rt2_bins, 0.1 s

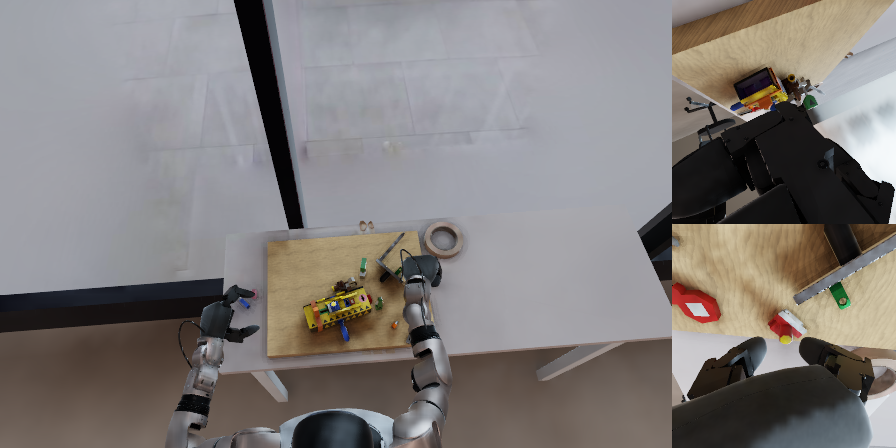R 401 -231 68, 3 -27 -96, 99 15 -1, 30, tips -12 57 127, -13 96 125, -47 34 57. L 310 189 153, 27 -88 -38, 91 10 41, 63, tips 31 40 121, 33 113 127, 51 33 44. Camera -41 -21 1173, 49 0 -87, -3 -100 -2

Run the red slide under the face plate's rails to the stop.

0 128 127 127 128 128 128 182 128 128 128 128 128 128 128 128 128 128 128 128 128 128 128 92 128 128 128 128 128 128 128 128 128
